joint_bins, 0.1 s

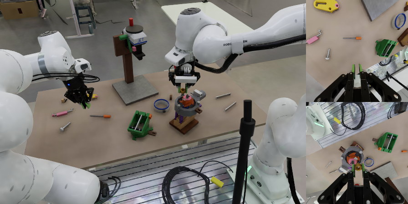R joints 59 -23 -12 -132 -6 109 -109, 304 -110 226, 1 -2 -100, 33 94 -1, 26. L joints -32 -28 22 -143 -1 116 9, 387 314 167, -8 -19 -98, -34 -92 21, 18. Camera -397 231 834, 72 -21 -66, -28 -96 0

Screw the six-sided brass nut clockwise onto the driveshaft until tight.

129 126 126 126 127 128 117 0 128 128 128 128 128 128 128 52
